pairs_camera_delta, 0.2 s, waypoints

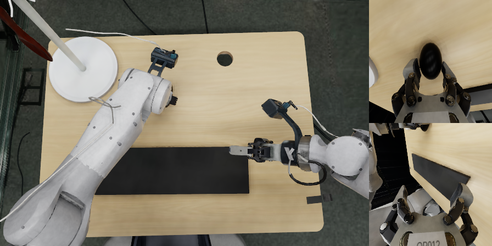R 141 66 753, -79 -1 62, 61 4 79, 111. L -65 -78 889, 9 -4 100, 94 32 -7, 54. Camera 873, -1 -19 -98

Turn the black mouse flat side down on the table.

R: position x=+8 y=-1 z=+14 rotation rx=-2.5 ry=+0.7 rz=+1.5 grip=-1 | L: position x=+0 y=+0 z=+0 rotation rx=+0.1 ry=+0.0 rz=+0.1 grip=-6
